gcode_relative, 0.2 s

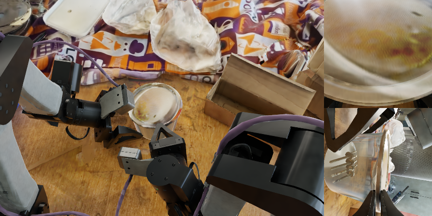R 229 14 83, 92 31 -24, 22 12 97, 5. L 278 82 23, 22 -84 -50, -96 -27 4, 72. Camera -136 -28 760, 53 6 -85, 11 -99 0

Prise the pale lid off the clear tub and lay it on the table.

T1 G91 G1 X-0.3 Y-0.4 Z-0.6 A0.1 B-0.1 C0.0 S0.0
T2 G91 G1 X-0.2 Y-1.0 Z0.3 A0.0 B0.0 C0.0 S58.4
